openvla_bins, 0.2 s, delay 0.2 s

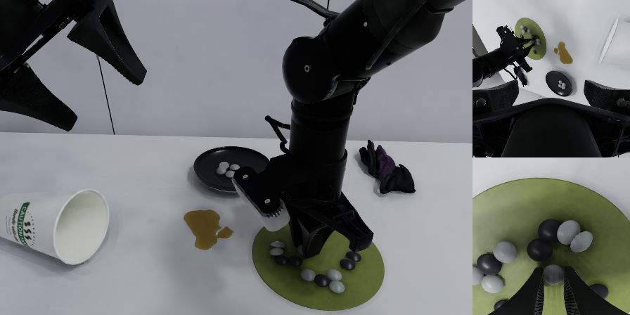R 87 106 450, 0 86 51, -43 -46 77, 14. L -137 -62 360, 58 57 58, -81 36 46, 100. Camera 337, 1 -86 -52

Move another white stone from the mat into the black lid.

120 104 136 135 144 149 0 128 128 128 128 128 128 255
